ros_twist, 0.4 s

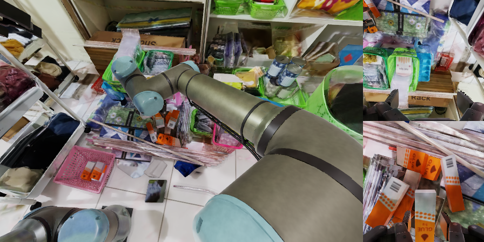R 455 162 155, 8 -14 -99, -25 96 -15, 47. L 440 441 551, 55 0 -84, -1 100 0, 87. Camera 77 0 750, 51 6 -86, 7 -100 -3

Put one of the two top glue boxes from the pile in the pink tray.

right_twist: {linear: {x: 0.006, y: -0.003, z: -0.050}, angular: {x: 0.00, y: 0.00, z: 0.00}}
right_gripper: {position: 0.047}
left_twist: {linear: {x: 0.000, y: 0.000, z: 0.000}, angular: {x: 0.00, y: 0.00, z: 0.00}}
left_gripper: {position: 0.087}
